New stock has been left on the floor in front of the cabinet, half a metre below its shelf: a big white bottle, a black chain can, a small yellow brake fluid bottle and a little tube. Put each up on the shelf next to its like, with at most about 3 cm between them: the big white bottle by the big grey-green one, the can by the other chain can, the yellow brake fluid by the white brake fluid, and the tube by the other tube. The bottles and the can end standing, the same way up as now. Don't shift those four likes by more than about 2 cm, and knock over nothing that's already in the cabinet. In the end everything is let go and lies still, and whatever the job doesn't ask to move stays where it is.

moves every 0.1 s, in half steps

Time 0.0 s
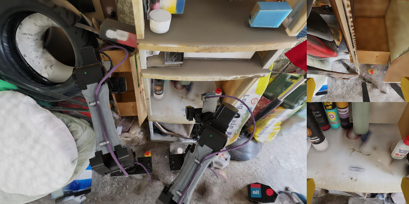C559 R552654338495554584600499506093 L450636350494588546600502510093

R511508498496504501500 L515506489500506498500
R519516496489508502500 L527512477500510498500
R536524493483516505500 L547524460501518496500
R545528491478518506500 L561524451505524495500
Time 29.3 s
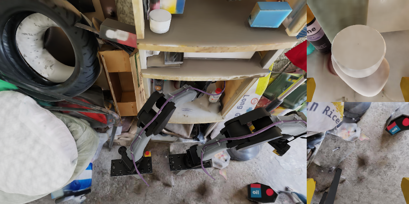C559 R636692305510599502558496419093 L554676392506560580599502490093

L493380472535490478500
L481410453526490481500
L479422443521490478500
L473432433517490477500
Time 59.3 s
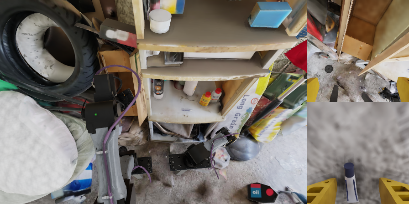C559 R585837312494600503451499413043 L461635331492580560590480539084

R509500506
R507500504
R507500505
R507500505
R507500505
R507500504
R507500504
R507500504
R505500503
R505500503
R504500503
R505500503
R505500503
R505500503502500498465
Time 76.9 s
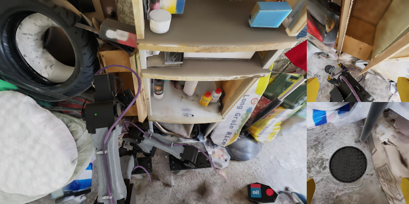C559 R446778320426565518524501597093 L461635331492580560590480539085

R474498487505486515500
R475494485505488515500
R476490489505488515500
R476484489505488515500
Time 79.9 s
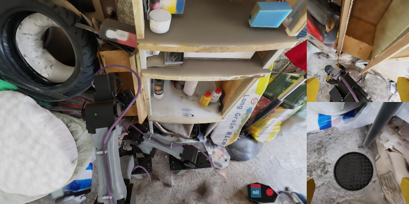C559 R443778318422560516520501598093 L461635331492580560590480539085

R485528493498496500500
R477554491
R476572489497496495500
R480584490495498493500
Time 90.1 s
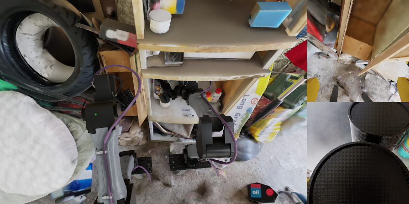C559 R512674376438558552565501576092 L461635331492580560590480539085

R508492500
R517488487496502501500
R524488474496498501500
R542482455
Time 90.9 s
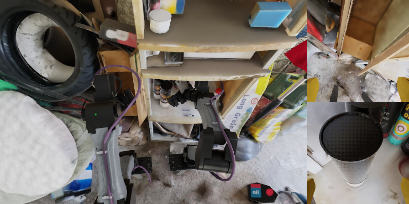C559 R524672367442560555567497574093 L461635331492580560590480539085

R502524396498492489500
R484526399501490484500
R473528401504492480500
R462528413507490477500
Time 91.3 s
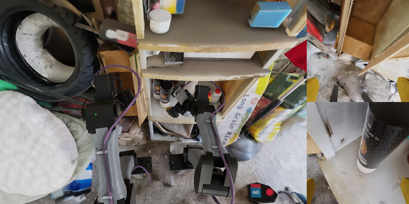C559 R521674353443561555563489577093 L461635331492580560590480539085

R454530422507492477500
R454532432506494479500
R453528442510496480500
R454524452514496480500
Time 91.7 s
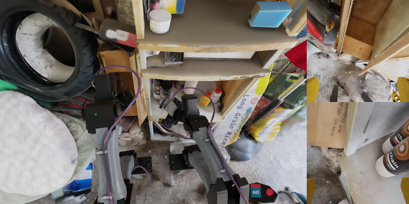C559 R511677342442563552551478583093 L461635331492580560590480539085

R465518469513500484500
R465512479515500487500
R462508486516500489500
R460506486518498491500
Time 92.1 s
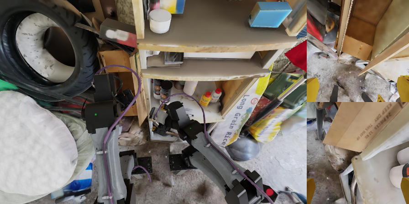C559 R499680333442566548536469588093 L461635331492580560590480539085

R478502500515506495500
R486498507513508496500
R484496509511506498500
R479498504508502500500
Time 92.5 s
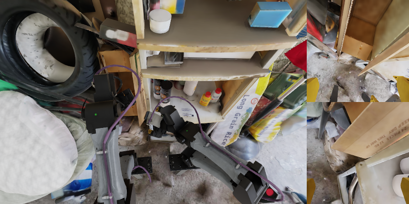C559 R494681331442566548531464588093 L461635331492580560590480539085

R481496502506502499500
R485492505508504502500
R486488507507504504500
R486486507509504504500
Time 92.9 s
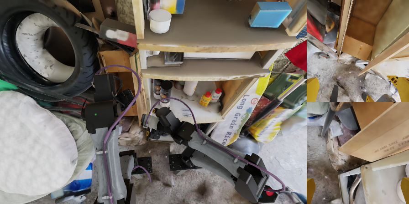C559 R491683329442568546527463589093 L461635331492580560590480539085

R486484507507502504500
R484484507507502504500
R490482510507504505500
R493476513509506506500
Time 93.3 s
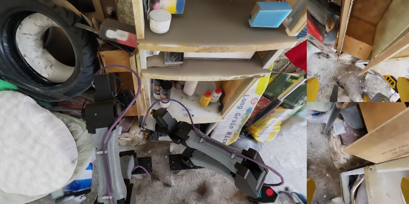C559 R490685328443570543523463590093 L461635331492580560590480539085

R497472514509508508500
R497472514509508508500
R497474514509508508500
R497474514508508510500
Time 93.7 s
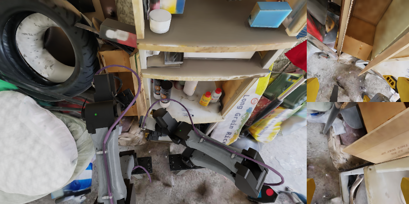C559 R489685328443570544523462590093 L461635331492580560590480539085

R497474514508506510500
R497474514506506509500
R500476512507508507500
R498476512507506507500
R498476512507506507500
R500476512507506507500
R500476512507506507500
R500476512507506507500
R500476512507506507500
R498476512507506507500
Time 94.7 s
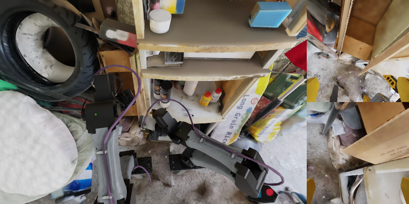C559 R489685328443569544523462589093 L461635331492580560590480539085

R498476512507506507500
R498478510507506507500
R498480510505506507500
R498480510505506507500
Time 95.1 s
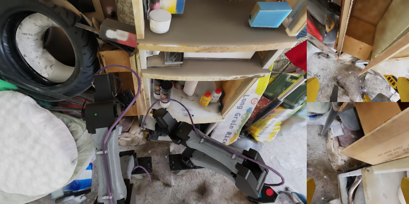C559 R489684329443568545524461589093 L461635331492580560590480539085

R498484508503504505500
R498484508503504505500
R498484508503504505500
R498484508503504505500
R498484508503504505500
R498484508503504505500
R496484507503504505500
R496484507503504505500
R499484506503504505500
R499486506503504505500
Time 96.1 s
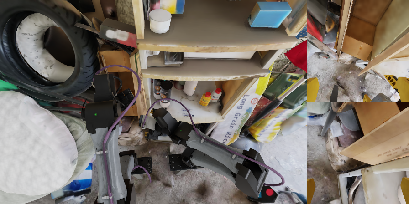C559 R489684329443568546525461589093 L461635331492580560590480539085

R499486506503504505500
R499486506503502505500
R499486506503502505500
R499486506
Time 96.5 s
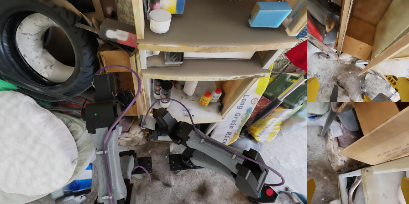C559 R489684329443568546525461589093 L461635331492580560590480539085

R497488505
R497488505
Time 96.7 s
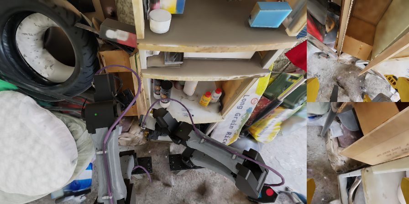C559 R489684329443568546525461589093 L461635331492580560590480539085

done
